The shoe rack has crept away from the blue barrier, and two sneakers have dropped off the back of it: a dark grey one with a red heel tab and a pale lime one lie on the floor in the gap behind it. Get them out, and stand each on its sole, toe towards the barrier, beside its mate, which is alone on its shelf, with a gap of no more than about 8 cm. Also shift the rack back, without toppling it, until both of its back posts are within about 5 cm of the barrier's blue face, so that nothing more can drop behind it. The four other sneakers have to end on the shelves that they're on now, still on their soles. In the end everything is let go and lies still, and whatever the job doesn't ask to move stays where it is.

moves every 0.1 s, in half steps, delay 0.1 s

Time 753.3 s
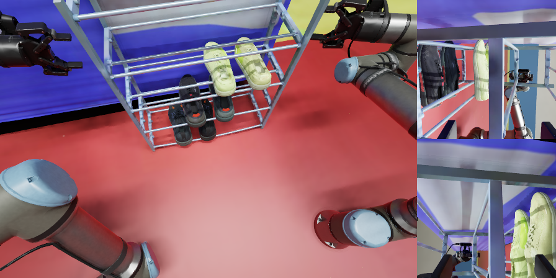C565 R582599392406513531515599503087 L414598363594523524522403505087

hold
hold
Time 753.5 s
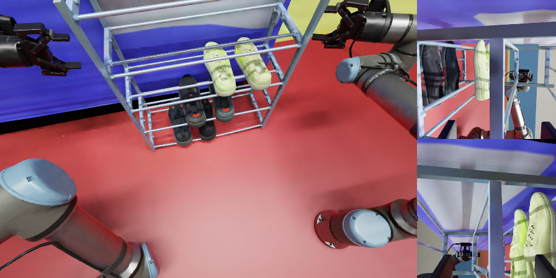C565 R583599392406513531515599503087 L413598363594523524522403505087

hold
hold
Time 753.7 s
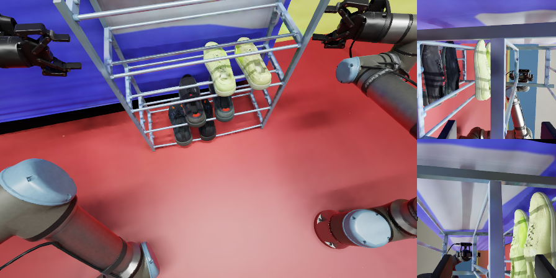C565 R583599392406513531515599503087 L413599363594523524522403505087

hold
hold
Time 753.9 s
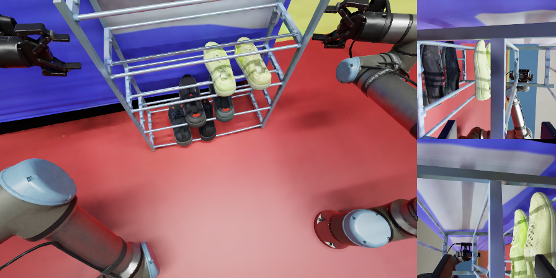C565 R583599392406513531515599503087 L413599363594523524522403505087

hold
hold
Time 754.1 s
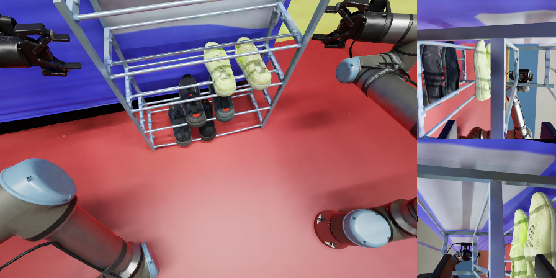C565 R583598392406513531515599503087 L413599363594523524522403505087

hold
hold
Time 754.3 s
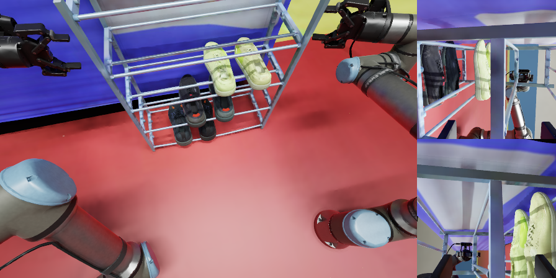C565 R583598392406513531515599503087 L413599363594523524522403505087

hold
hold
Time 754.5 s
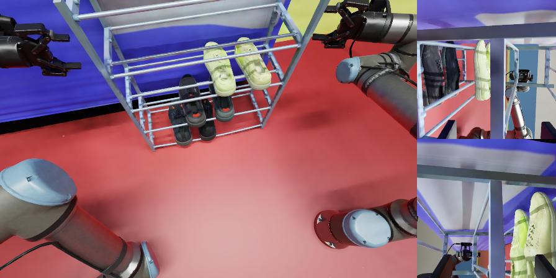C565 R583598392406513531515599503087 L413599363594523524522403505087

hold
hold
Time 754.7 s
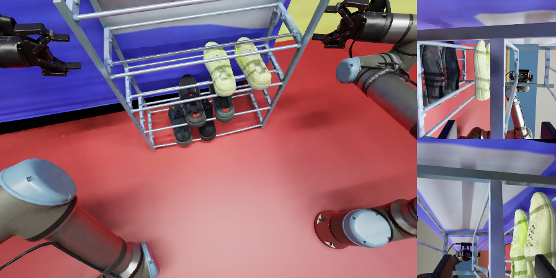C565 R583598392406513531515599503087 L413599363594523524522403505087

done
